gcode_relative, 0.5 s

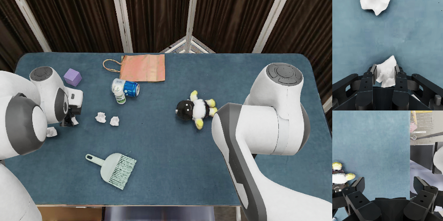R 322 -261 304, -4 0 -100, -100 2 4, 85. L 505 361 22, -1 0 -100, -100 -5 1, 30. Camera 12 -42 1079, 46 1 -89, 4 -100 1

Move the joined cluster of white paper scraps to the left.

T2 G91 G1 X27.8 Y87.1 Z28.3 A0.0 B0.0 C0.0 S0.4
